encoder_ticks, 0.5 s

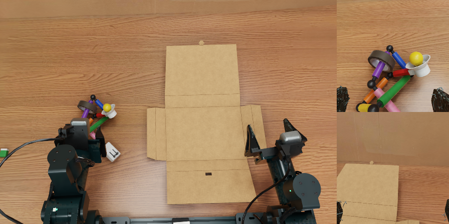R joints 3 2 1 -1 -6 0, 242 -225 188, 99 14 -2, 14 -99 1, 90. L joints 2 30 17 -15 0 4, 257 260 153, 88 4 -46, 1 -100 -7, 69. Camera 20 33 895, 36 0 -93, -3 -100 -1
2081,2067,2063,2040,1981,2044,90,2072,2385,2242,1876,2044,2093,69

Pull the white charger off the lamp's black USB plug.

2081,2067,2063,2040,1981,2044,90,2111,2666,2509,1675,2058,2214,36
